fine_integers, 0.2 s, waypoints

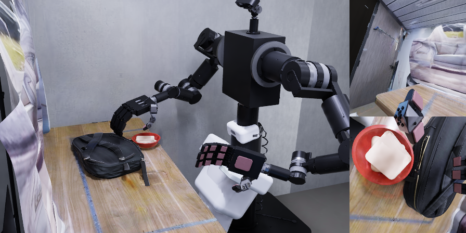R 556 -232 127, 22 78 -59, 86 -43 -26, 103, tips -32 87 165, 31 197 217, 26 223 192, 28 243 162. L 357 487 151, 79 1 -61, -61 -1 -79, 122, tips -34 -91 164, 69 -223 214, 64 -250 188, 62 -267 155. Camera 1022 1682 915, -32 -88 -34, -94 34 0
55632,-23216,12710,-20577,-10946,-8187,10350,-3222,8733,16509,3059,19746,21721,2594,22267,19181,2790,24272,16153,35744,48662,15107,-16822,16653,-8206,12200,-3413,-9111,16391,6901,-22316,21422,6428,-24971,18844,6181,-26720,15522

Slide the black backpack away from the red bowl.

60520,-20983,13320,-19591,-8797,-7450,10330,-3245,8722,16514,3064,19747,21721,2600,22268,19181,2794,24272,16153,35744,48662,15106,-16822,16654,-8206,12200,-3434,-9105,16390,6865,-22307,21419,6389,-24961,18841,6167,-26717,15522
